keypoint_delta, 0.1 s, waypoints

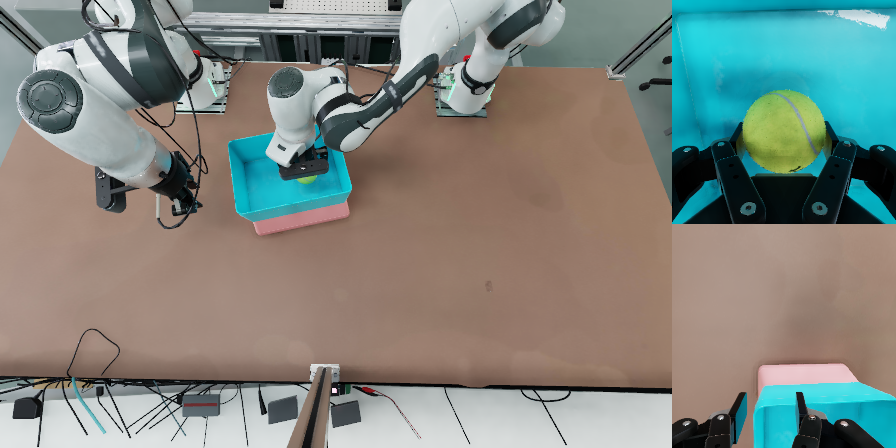R -325 612 278, -3 99 11, -22 -12 97, 45. L -91 777 433, 1 100 1, -98 1 -20, 68. Camera 935, 0 95 32, 100 0 0

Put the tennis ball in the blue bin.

R499500500502500496500498504 L501514502538499507458500490
